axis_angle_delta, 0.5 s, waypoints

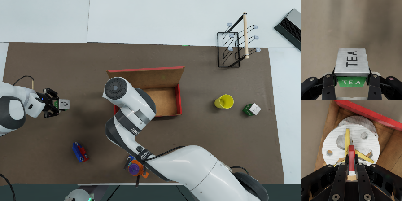R 555 92 109, -1 -2 -100, 91 42 -2, 13. L 544 453 94, -2 -23 -97, -98 -17 6, 50. Camera 458 11 882, 15 -2 -99, 1 -100 2

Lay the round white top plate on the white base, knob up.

right position: 0.7 1.0 -2.3; rotation: 0.80 -0.38 0.46 1.5; gripper: 0.0
left position: -1.5 -2.7 -1.2; rotation: -0.98 -0.21 -0.06 25.8; gripper: 1.0
